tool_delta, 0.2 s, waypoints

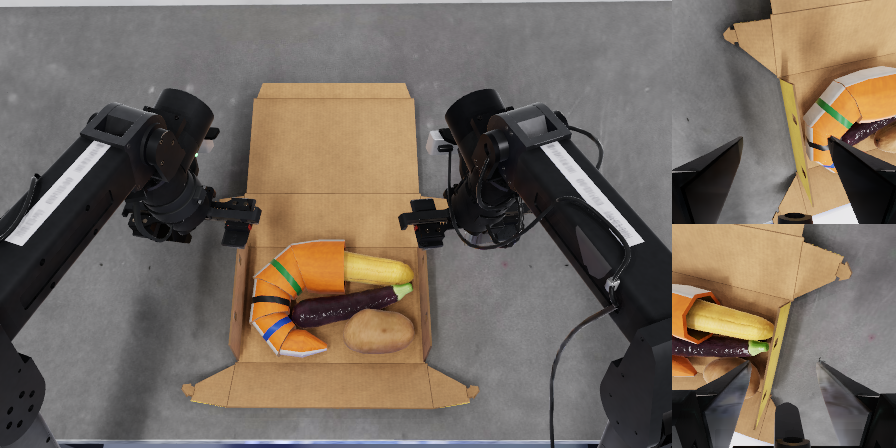R 134 733 349, -20 98 1, 96 19 19, 56. L -164 732 353, 19 98 2, 96 -19 -20, 75. Camera 848, -1 89 46, 100 1 0

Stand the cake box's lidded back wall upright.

R538523500527504474501 L541477502473505528501
